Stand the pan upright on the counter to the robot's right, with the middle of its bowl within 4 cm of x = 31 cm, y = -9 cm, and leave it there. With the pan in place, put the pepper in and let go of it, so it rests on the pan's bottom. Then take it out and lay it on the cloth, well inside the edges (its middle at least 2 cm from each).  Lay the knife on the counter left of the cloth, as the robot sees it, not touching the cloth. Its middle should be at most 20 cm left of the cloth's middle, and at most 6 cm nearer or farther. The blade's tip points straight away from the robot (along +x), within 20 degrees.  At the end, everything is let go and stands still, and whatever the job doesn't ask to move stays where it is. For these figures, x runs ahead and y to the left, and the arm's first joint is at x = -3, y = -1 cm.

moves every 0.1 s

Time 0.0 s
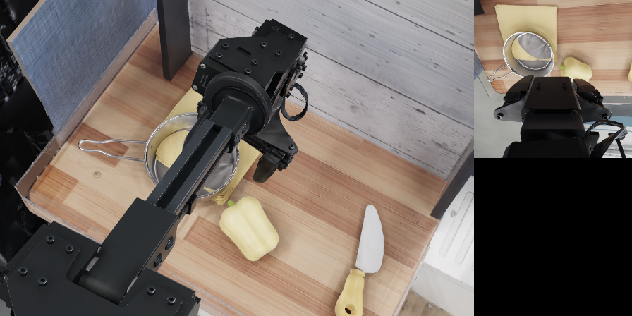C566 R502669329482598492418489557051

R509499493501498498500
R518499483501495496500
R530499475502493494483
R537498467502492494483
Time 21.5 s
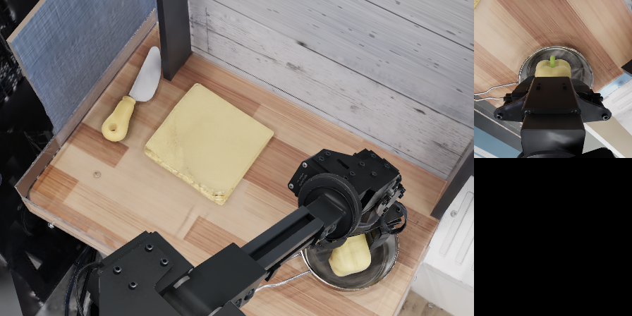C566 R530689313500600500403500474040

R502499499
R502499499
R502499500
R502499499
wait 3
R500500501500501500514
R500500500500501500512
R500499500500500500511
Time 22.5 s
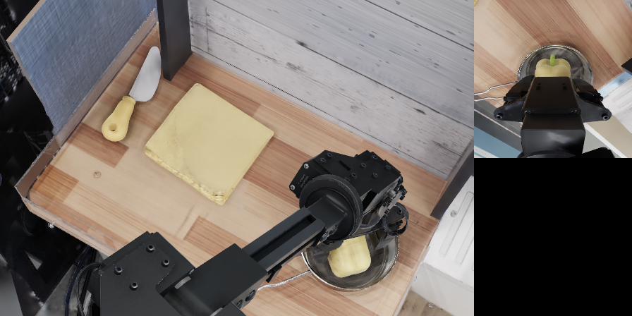C566 R530689313500600500403500475050

hold
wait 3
R502487502501500499500
R503475503
R502470501
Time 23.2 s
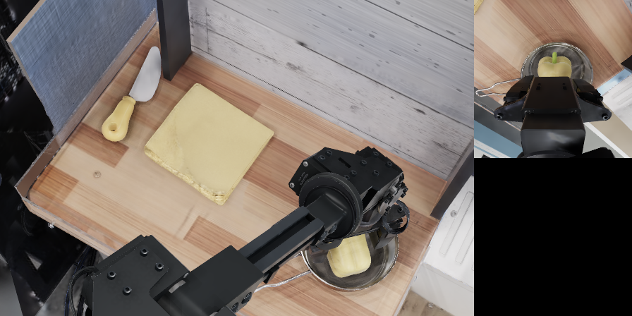C566 R529687313499600500403499475051

R503467501501499498500
R502472501
R502477501
R501487500
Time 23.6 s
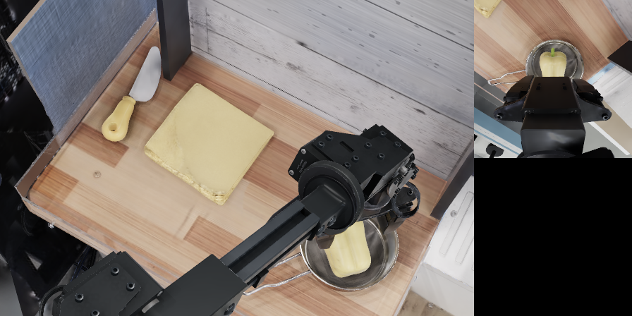C566 R530676313500600501403501475051

R501493500
R500507499499500500500
R499519498
R499516498
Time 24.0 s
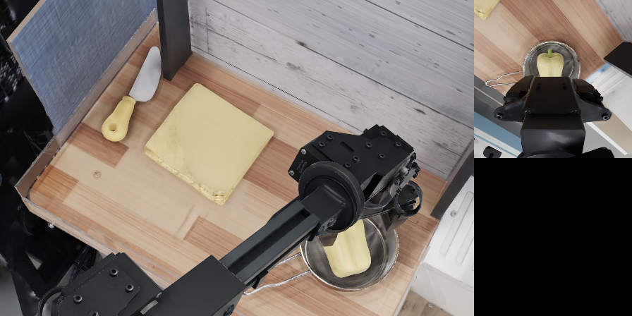C566 R531677314502600502403502475051

R499508498
R500503499
R500502499
hold
R500502499
hold
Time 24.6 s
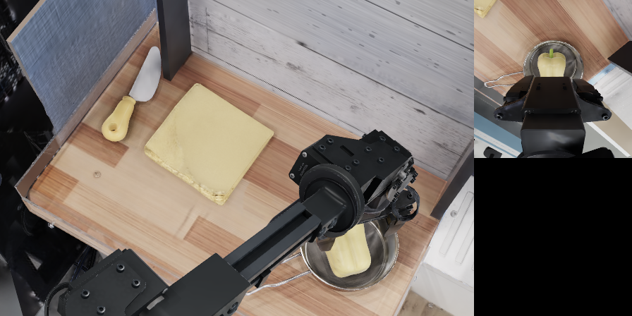C566 R530679313501600501403501475051

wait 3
R497507502499499500500
R494515503
R494520502
R496522500
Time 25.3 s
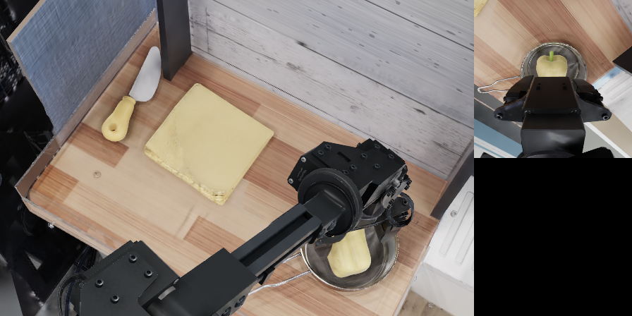C566 R530684314501600501403502475051

R497519501
R497515500
R498508500
R497503500
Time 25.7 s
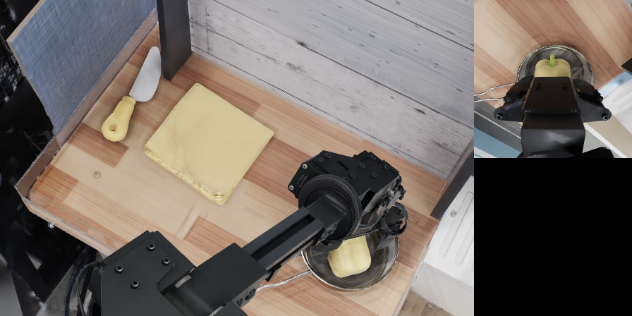C566 R530689313501600500403501475051

R498501501500500500460
R498500501500499500460
R499500501500500500460
R499500501500500500460
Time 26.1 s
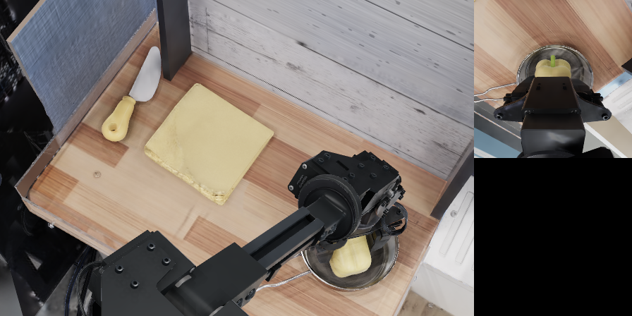C566 R530689313501600500403501475041

R499500501500500500461
R499500501500499500461
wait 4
R500485501
R501469503501500499490
R500454503
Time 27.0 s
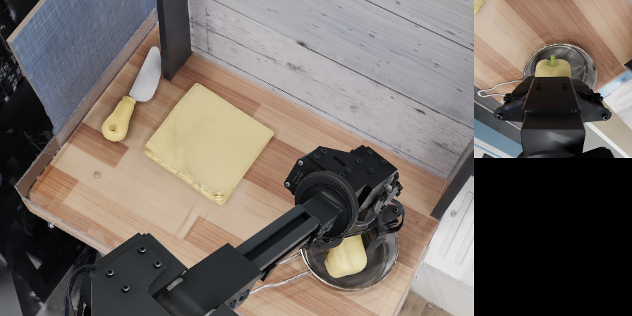C566 R528685313499600498403498474040

R501442505503500498490
R482453520503501498490
R463468534
R448485544500497500490
